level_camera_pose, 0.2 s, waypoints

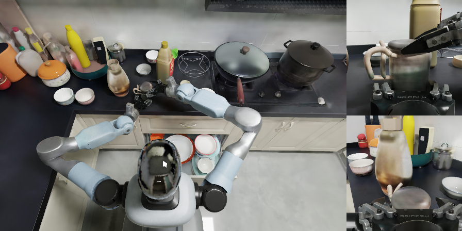R -148 876 792, -80 38 47, 50 0 86, 103. L -139 953 802, 34 19 92, 94 0 -35, 68. Camera 980, 2 83 55, 100 -3 0
R463719448420538547550500586103 L465738451534519592594500465068

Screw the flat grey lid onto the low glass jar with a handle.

R463718448416538538541500591103 L466738450547519586588500452028
